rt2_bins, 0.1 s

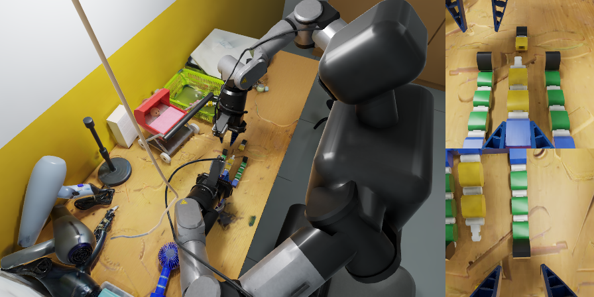R 383 -84 79, -2 25 -97, 100 5 0, 32. L 335 34 52, 5 -90 -44, -100 -6 1, 18. Camera 118 469 866, 27 -53 -81, -89 -45 0

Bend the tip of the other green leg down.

0 127 128 127 130 129 128 174 128 128 128 128 128 128 255
